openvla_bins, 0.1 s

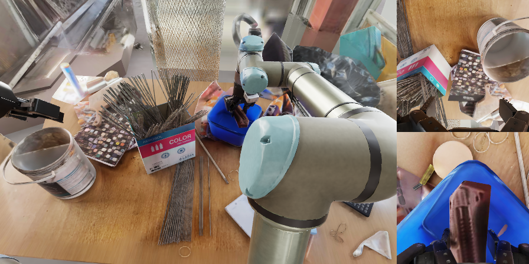R 172 -83 898, 0 64 77, -96 21 -17, 53. L -373 -36 503, 5 19 98, -100 -4 6, 87. Camera 789, 0 -63 -77

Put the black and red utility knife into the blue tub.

128 138 140 128 128 128 37 128 128 128 128 128 128 254
